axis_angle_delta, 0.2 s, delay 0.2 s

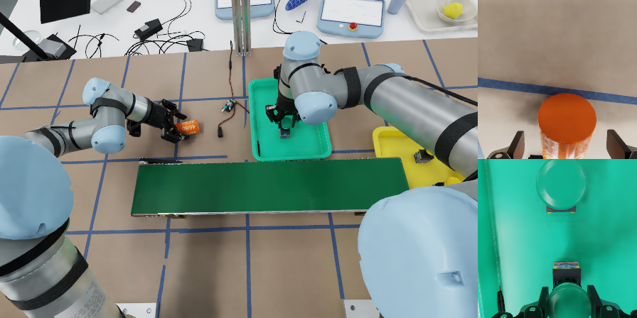R 629 -131 71, -1 0 -100, 1 -100 0, 40. L 655 206 26, 11 -56 -82, 98 19 0, 81. Camera 184 -18 792, 41 5 -91, -1 -100 -6

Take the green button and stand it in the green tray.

right position: 0.0 0.0 0.0; rotation: -0.02 -0.97 -0.23 0.5; gripper: 7.1
left position: 0.0 0.0 0.0; rotation: -0.52 -0.20 0.83 0.1; gripper: 4.1
